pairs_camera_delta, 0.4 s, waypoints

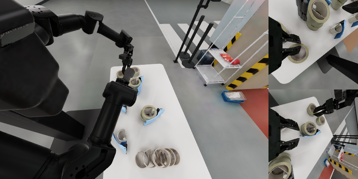R -8 2 723, 32 4 95, 84 45 -30, 38. L -88 -144 941, -18 84 51, -90 -35 26, 12. Camera 717, 0 -60 -80

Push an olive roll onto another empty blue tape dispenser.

R: position x=-14 y=+46 z=-14 rotation rx=-2.9 ry=-15.2 rz=-20.6 grip=+26 | L: position x=+0 y=+0 z=+0 rotation rx=+0.0 ry=+0.2 rz=+0.2 grip=-12
